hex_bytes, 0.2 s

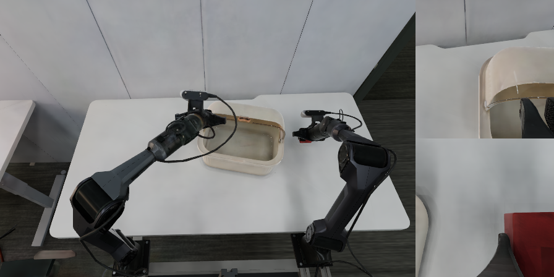R 411 882 560, -2 92 40, 100 2 0, 50. L -22 647 507, 23 63 74, 97 -12 -20, 15. Camera 959, -2 85 53, 100 2 0

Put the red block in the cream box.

77177066784F7F085DE90800800800800800800DAC
